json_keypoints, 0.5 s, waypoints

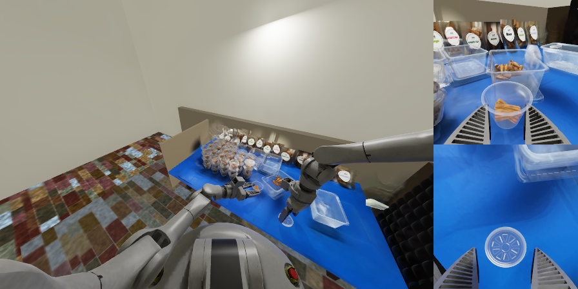R 364 -344 34, 0 0 -100, 35 -93 0, 84. L 529 -220 45, 34 -88 -34, -93 -36 0, 53. Base. Camera 34 26 693, 84 0 -54, 0 -100 0
{"right": {"points": [364.8, -344.7, 153.6, 345.7, -295.5, 33.8, 382.8, -393.1, 33.3]}, "left": {"points": [487.7, -114.4, 85.6, 494.7, -232.9, 45.0, 562.7, -206.4, 45.0]}, "base": [0.0, 0.0, 0.000]}

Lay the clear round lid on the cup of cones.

{"right": {"points": [369.7, -344.1, 143.1, 350.8, -294.4, 23.3, 388.2, -392.7, 22.9]}, "left": {"points": [487.9, -114.3, 85.9, 495.3, -232.6, 45.2, 562.3, -206.6, 45.3]}}
